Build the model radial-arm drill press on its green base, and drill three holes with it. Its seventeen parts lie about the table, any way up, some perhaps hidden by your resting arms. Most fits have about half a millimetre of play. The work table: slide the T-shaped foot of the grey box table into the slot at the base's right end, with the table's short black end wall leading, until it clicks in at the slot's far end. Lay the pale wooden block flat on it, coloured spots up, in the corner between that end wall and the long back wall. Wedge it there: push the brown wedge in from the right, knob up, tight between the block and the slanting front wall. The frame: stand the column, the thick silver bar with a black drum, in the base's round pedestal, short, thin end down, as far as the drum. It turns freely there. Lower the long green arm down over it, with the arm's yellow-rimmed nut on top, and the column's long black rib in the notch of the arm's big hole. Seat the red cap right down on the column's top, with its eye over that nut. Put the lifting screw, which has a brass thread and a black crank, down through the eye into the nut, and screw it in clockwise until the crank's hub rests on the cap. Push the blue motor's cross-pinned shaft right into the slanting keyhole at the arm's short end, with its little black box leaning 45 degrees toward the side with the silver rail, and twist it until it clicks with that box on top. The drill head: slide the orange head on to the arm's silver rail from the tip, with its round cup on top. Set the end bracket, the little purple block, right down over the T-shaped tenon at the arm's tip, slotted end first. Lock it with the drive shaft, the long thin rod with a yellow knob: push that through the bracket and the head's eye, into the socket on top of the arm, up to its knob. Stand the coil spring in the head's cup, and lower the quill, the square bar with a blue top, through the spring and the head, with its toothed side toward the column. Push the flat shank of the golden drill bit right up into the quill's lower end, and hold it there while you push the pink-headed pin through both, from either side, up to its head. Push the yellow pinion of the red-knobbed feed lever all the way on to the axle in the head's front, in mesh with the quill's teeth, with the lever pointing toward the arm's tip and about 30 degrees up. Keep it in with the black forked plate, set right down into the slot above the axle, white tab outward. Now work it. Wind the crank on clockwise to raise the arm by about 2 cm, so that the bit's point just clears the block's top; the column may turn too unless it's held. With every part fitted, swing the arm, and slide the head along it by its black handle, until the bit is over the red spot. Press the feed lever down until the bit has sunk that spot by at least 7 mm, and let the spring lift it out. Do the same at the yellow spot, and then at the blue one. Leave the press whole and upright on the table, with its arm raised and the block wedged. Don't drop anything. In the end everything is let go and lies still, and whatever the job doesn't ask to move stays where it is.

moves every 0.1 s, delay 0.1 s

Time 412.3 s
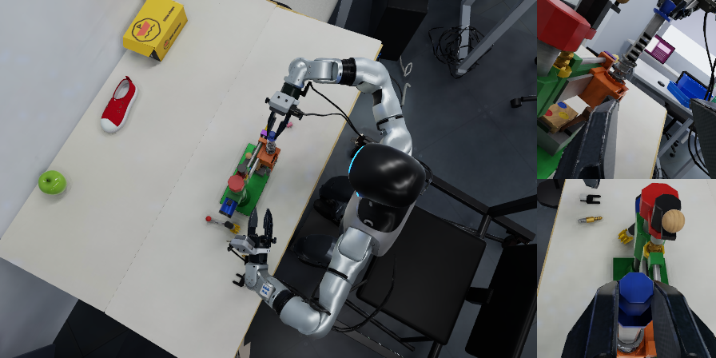C577 R505723334460547421411499545016e567707367 L495739289508487599579441486039e525718220

R500507500
R500507500
R500507500
R500508500
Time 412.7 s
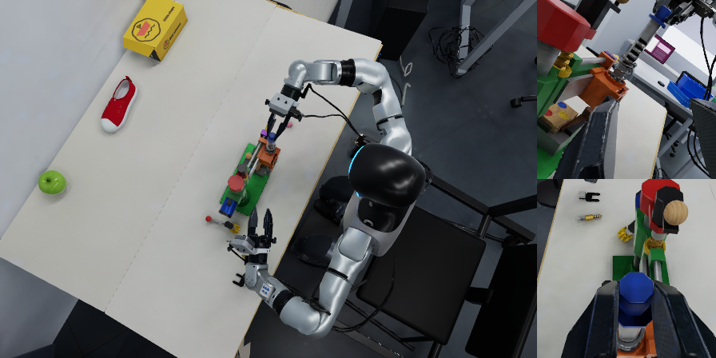C577 R505726334460547421411499545016e567708367 L495739289508487599579441486039e525718220

R500508500
R500508500
R500508500
R500507499
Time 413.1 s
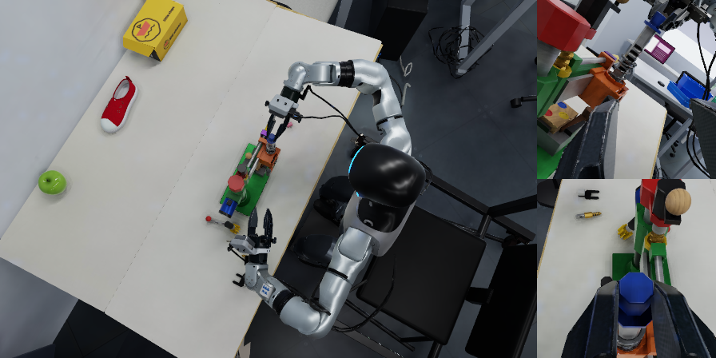C577 R504728334460547421411500545016e567709368 L495739289508487599579441486039e525718220

R500508499
R500508500
R500508500
R500507500
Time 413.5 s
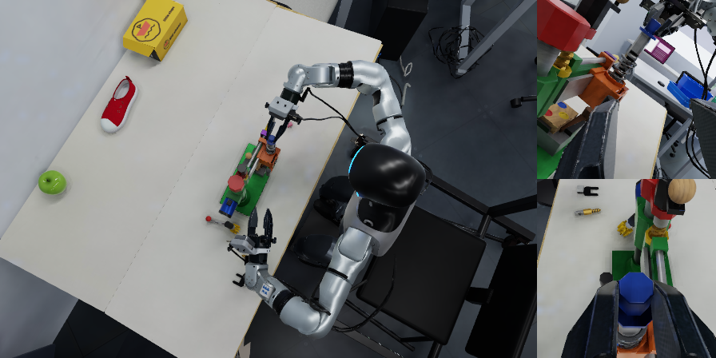C577 R504731334460547421411499545016e568710368 L495739289508487599579441486039e525718220

R500508500
R500508499
R500508499
R500509499
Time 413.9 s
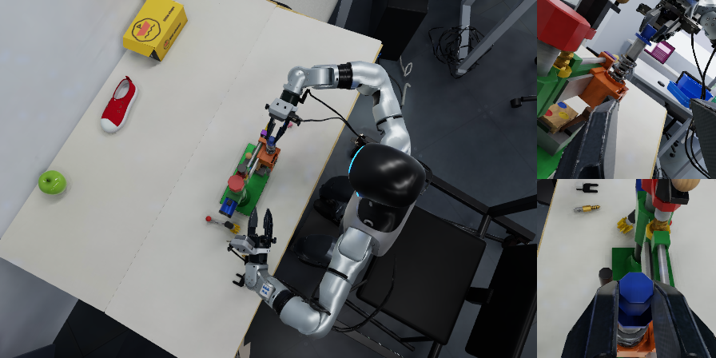C577 R504733334460547421411499545016e568711368 L495739289508487599579441486039e525718220

R500508499
R500508499
R500508499
R500507500
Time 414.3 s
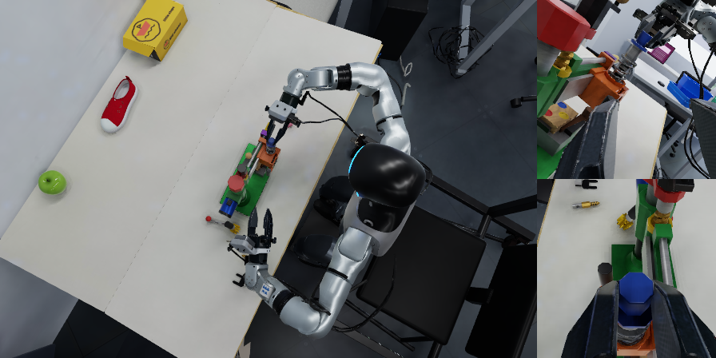C577 R504736334460547421411500546016e568712368 L495739289508487599579441486039e525718220

R500507499
R500508499
R500508499
R500508499
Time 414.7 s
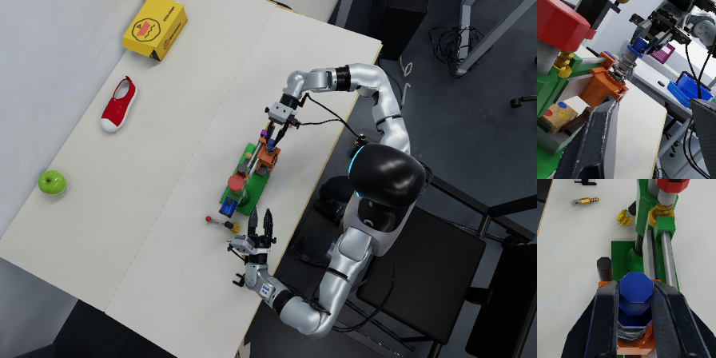C577 R504738334460547421411500546016e568714368 L495739289508487599579441486039e525718220

R500508499
R500508499
R500505500
R500503500
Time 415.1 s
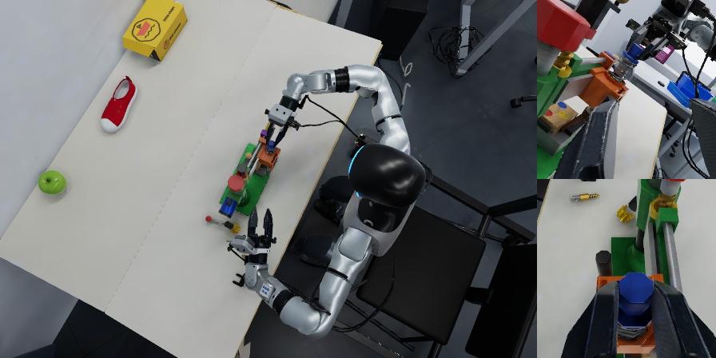C577 R504740334460547421411499545016e568715369 L495739289508487599579441486039e525718220

R501502500
R501502499
R501502499
R500502500
R501502499
R501502499
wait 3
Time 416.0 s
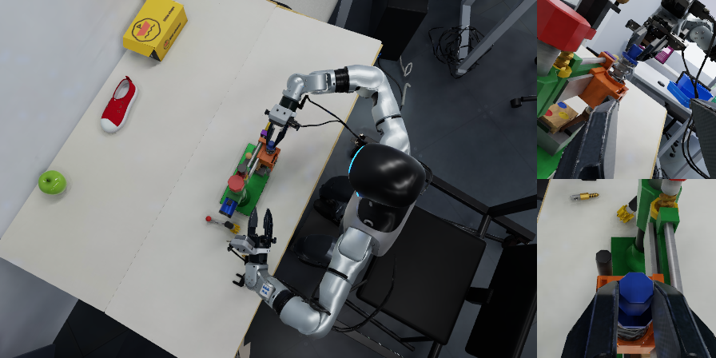C577 R504741334460547421411499545016e569715369 L495739289508487599579441486039e525718220

R505499495500505500490
R509498490500511501490
R514497486499515500490
R515498484499515500490
R514498483499515500490
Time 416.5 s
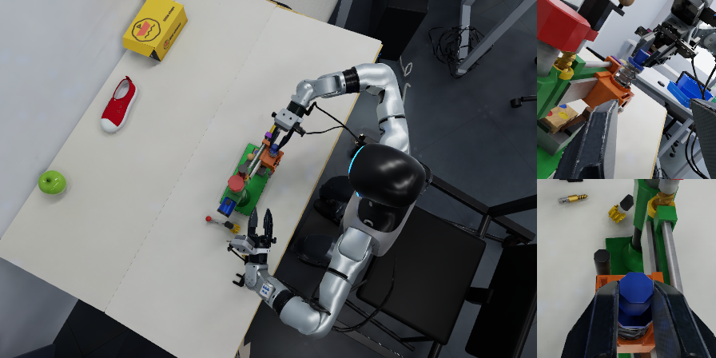C577 R508741330448547429419497558016e575713370 L495739289508487599579441486039e525718220

R513498483499515500490
R512498482500515499490
R512498482500516499490
R511498482500516499490
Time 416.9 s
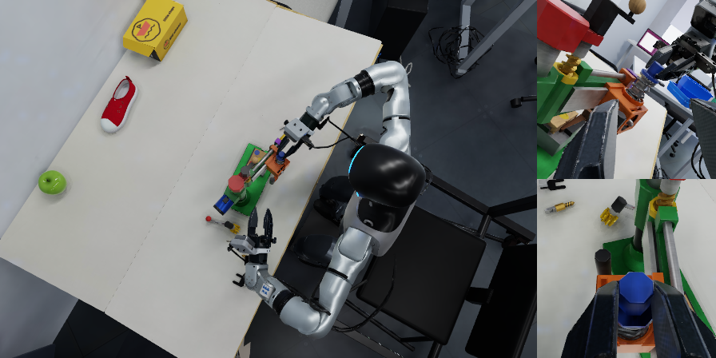C577 R512741324436547440431497572016e580711370 L495739289508487599579441486039e525718220

R510499482499516500490
R506499489499510500490
R505499490499509500490
R505500490500509500490
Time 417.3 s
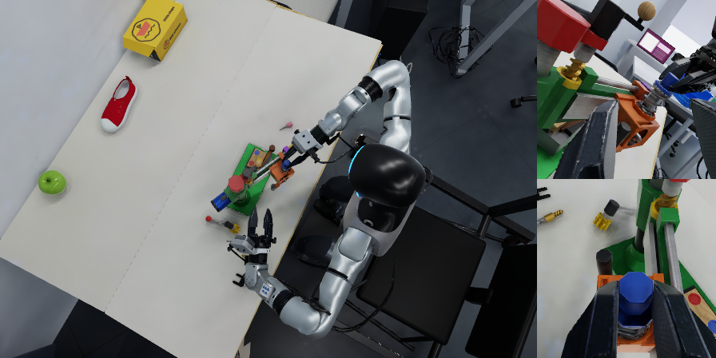C577 R515740319427547450442497581016e580710370 L495739289508487599579441486039e525718220

R505499489500510500490
R503499493500506500490
R502499495499505499490
R502500495499506500490
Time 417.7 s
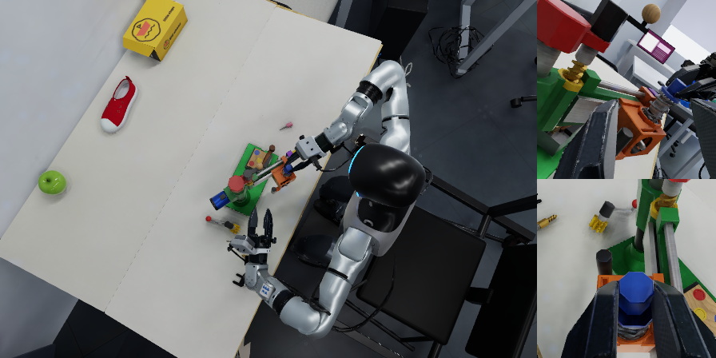C577 R516740316423547456449496586016e577710370 L495739289508487599579441486039e525718220

R502500493499507500490
R502500492500507500490
R502500493500507499490
R501501497499505499490
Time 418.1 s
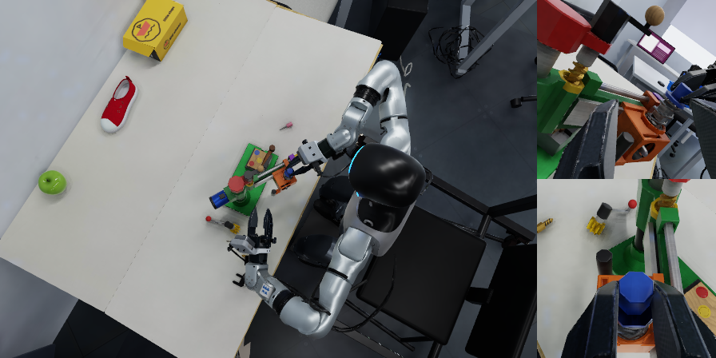C577 R517740313420547462455495589016e574708369 L495739289508487599579441486039e525718220

R501502500498504498490
R500502501498502498490
hold
Re501506502
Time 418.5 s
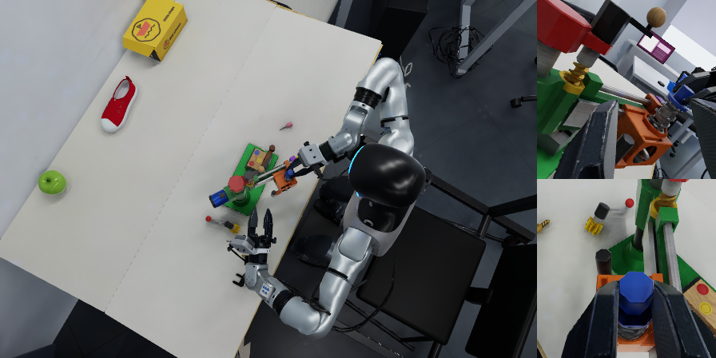C577 R517740312420548464457496590016e573702367 L495739289508487599579441486039e525718220

Re501509503
Re501510503
Re501510503
Re501510503
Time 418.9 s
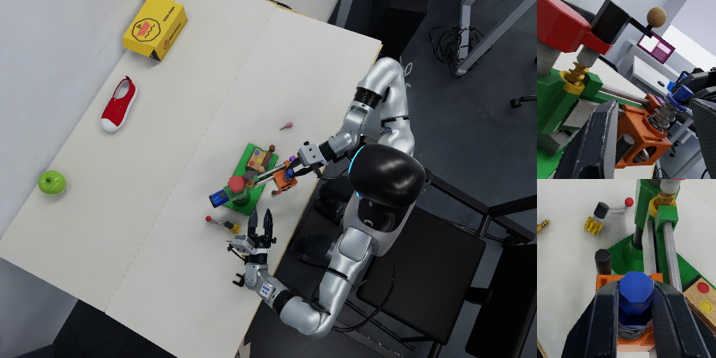C577 R517740313420548464457497590016e573701367 L495739289508487599579441486039e525718220

R501501500501499500525
R501502499501499500525
R501502500501499500520
hold
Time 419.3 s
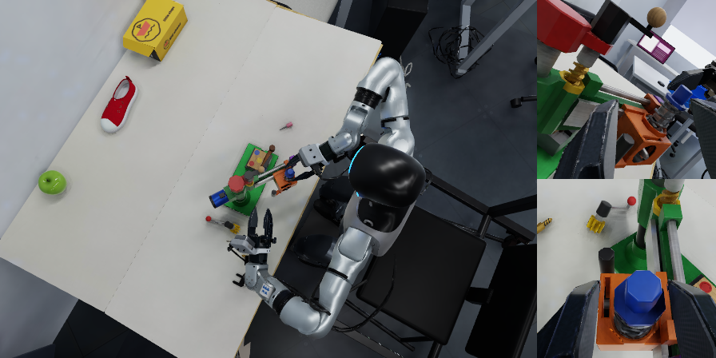C577 R518741312421548463456497590039e573701367 L495739289508487599579441486039e525718220

hold
hold
hold
R501497502500496500500 L497502497498502504492
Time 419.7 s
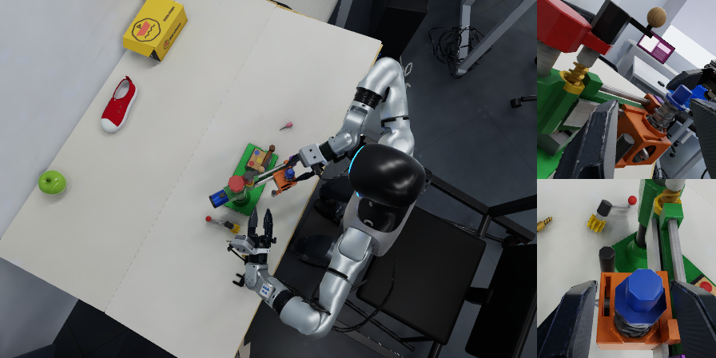C577 R518741312421548463456496590039e574701367 L495739289508487599579441486039e525718220

R503495504500491501500 L496504494496503509492
R504491507500485502500 L495509492494506514495
R505489507499480502500 L497512492492507516500e499513500
R506488508499478502500 L498514492491508518500
